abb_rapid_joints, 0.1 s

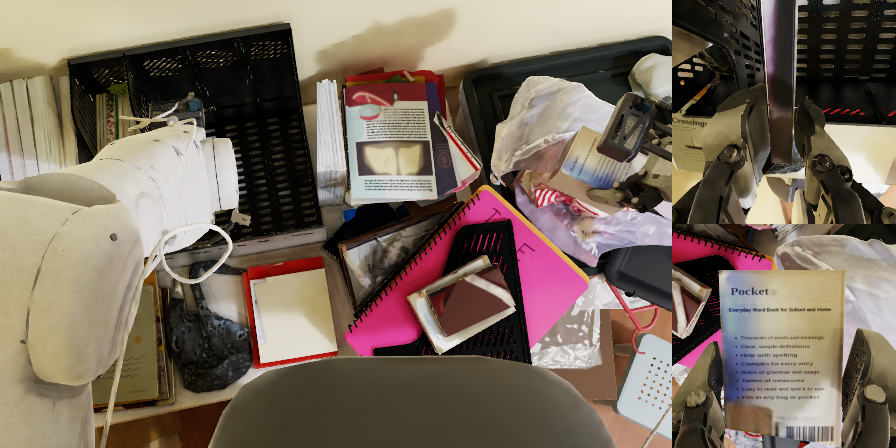R joints -41 -8 51 -101 -4 -44 60, 419 -338 308, 29 50 -82, 87 -50 0, 80. L joints -46 -99 82 -101 -105 13 -14, 424 199 194, 18 15 -97, 13 -98 -13, 13. Camera 188 11 1070, 21 -1 -98, -3 -100 0
T_ROB_R: MoveAbsJ [-41.0,-8.1,50.8,-100.6,-4.4,-43.9,59.9], vmax, fine, tool0;
T_ROB_R: g_MoveTo 79.7;
T_ROB_L: MoveAbsJ [-46.1,-99.3,82.0,-101.4,-104.6,13.2,-13.6], vmax, fine, tool0;
T_ROB_L: g_MoveTo 12.9;

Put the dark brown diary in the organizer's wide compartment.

T_ROB_R: g_MoveTo 55.4;
T_ROB_L: MoveAbsJ [-39.0,-101.9,81.1,-94.2,-104.0,21.2,-14.6], vmax, fine, tool0;
T_ROB_L: g_MoveTo 0.0;
